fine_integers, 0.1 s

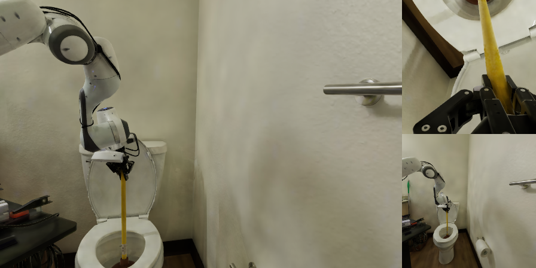R 640 -62 694, 33 1 -94, -17 98 -5, 22. Camera -291 -839 1071, 91 38 -14, 39 -92 3
63952,-6169,69435,-2479,27974,-274,2172

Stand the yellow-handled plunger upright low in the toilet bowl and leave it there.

63794,-5284,68481,-2466,27995,-1,8
